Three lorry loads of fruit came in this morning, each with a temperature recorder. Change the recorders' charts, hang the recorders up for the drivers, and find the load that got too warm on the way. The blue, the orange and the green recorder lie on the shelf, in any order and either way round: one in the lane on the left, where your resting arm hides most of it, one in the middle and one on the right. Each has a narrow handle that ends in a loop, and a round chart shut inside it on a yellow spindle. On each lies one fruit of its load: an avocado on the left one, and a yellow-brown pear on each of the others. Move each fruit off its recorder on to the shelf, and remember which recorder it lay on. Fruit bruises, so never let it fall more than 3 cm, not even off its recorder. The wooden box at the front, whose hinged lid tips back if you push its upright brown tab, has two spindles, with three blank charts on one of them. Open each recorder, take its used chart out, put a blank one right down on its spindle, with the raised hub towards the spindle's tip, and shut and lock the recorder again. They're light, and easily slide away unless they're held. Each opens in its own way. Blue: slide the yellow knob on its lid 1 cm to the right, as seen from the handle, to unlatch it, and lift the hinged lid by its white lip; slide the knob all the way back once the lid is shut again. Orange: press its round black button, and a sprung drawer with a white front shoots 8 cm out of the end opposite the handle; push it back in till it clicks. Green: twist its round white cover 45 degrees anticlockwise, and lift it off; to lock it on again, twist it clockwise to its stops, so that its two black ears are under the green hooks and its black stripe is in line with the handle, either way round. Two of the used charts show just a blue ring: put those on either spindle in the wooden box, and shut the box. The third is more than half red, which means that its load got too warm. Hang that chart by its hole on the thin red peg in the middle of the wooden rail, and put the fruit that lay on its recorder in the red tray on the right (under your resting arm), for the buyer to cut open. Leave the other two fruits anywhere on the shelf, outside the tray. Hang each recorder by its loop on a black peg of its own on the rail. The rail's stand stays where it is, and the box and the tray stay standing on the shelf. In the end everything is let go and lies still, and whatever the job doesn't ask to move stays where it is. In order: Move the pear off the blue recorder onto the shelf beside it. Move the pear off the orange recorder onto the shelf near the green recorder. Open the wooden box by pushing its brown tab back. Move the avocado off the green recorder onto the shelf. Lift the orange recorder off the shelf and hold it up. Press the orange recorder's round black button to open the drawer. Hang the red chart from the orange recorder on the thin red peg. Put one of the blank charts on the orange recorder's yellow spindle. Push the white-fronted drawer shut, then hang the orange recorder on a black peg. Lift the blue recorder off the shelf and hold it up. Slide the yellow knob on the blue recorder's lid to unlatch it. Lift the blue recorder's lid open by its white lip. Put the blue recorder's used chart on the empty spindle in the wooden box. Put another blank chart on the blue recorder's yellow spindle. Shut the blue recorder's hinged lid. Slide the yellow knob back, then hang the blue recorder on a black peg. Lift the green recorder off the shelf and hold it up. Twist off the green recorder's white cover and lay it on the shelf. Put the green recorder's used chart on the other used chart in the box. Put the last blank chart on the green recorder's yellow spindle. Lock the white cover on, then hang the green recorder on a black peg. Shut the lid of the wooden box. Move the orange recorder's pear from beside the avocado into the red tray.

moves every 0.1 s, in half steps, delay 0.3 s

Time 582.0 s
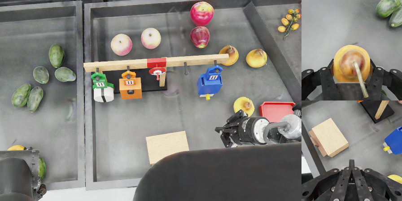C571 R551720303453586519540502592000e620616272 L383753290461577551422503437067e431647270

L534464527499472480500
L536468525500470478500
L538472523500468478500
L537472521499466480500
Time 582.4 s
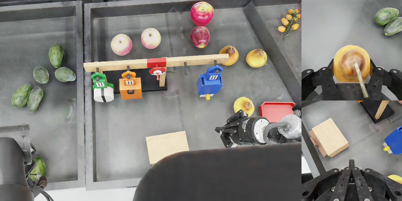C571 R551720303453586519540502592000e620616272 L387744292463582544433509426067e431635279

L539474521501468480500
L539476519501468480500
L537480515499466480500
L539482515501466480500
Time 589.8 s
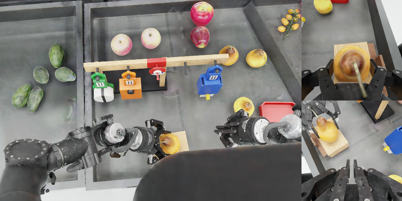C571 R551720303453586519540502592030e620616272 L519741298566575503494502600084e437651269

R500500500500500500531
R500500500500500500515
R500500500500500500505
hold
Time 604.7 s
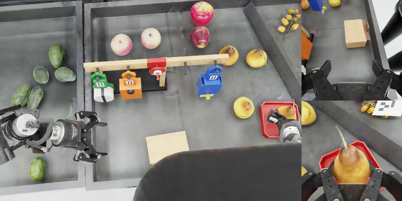C571 R622753328527575560590502457069e610652253 L469718297566575503493502600087e403622263

R498516500
R498512500
R498510500
R500506498
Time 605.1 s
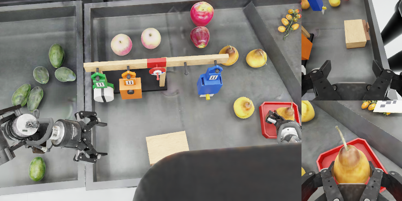C571 R622756328527575560590502457069e607654254 L469718297566575503493502600087e403622263

hold
hold
hold
R500500500500500500520
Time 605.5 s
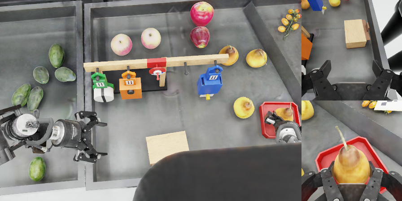C571 R622757328527576560590502457069e605655254 L469718297566575503493502600087e403622263

R500500500500500500520
R500500500500500500514
hold
hold
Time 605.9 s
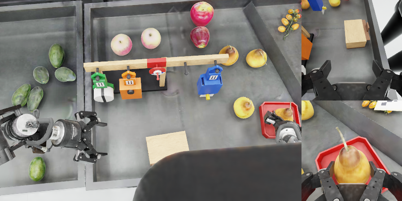C571 R622757328527575560590502457086e605655254 L469718297566575503493502600087e403622263

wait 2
R498496496
R497490492
R496476478
R492464465
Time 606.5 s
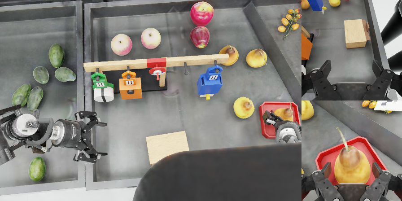C571 R621757328527575560590502457087e607654253 L469718297566575503493502600087e403622263

R487450453
R486440447
R491452455
R496468468
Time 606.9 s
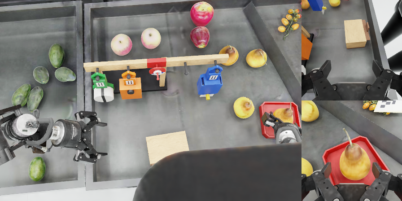C571 R618749323527575560590502457087e614650250 L469718297566575503493502600087e403622263

R501486482
R503496492
R504500494
R504502494
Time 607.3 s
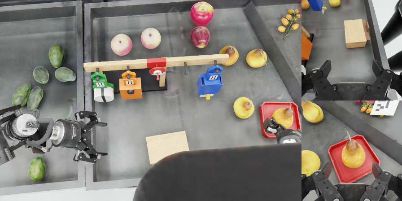C571 R615742317527575560590502457087e621645246 L469718297566575503493502600087e403622263

R504502496
R504502496
R502500496
hold
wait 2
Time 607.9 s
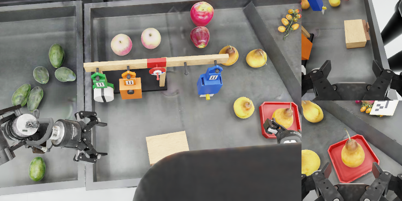C571 R616742317527575560590502457087e621645246 L469718297566575503493502600087e403622263

hold
hold
hold
hold
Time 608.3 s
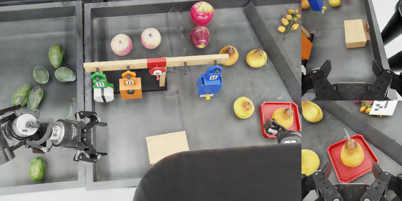C571 R616742316527575560590502457087e622644246 L469718297566575503493502600087e403622263

hold
hold
hold
hold
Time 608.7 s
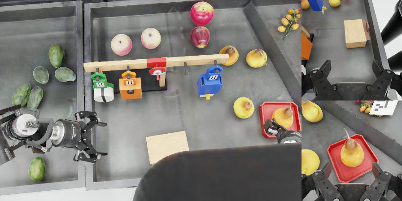C571 R616742316527575560590502457087e622644246 L469718297566575503493502600087e403622263

hold
hold
hold
hold
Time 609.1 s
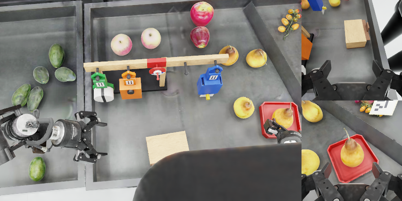C571 R616742316527575560590502457087e622644246 L469718297566575503493502600087e403622263

done
